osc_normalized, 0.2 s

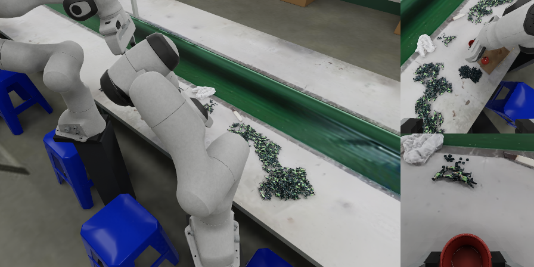R 349 19 41, 52 7 -85, 14 -99 0, 37. L 212 237 376, 17 -20 -97, -80 -60 -1, 78. Camera -339 -629 941, 51 46 -73, 67 -74 -1

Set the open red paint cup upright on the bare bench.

[0.002, 0.002, -0.030, -0.001, -0.016, 0.000, 0.35, 0.000, 0.000, 0.000, 0.000, 0.000, 0.000, -0.99]
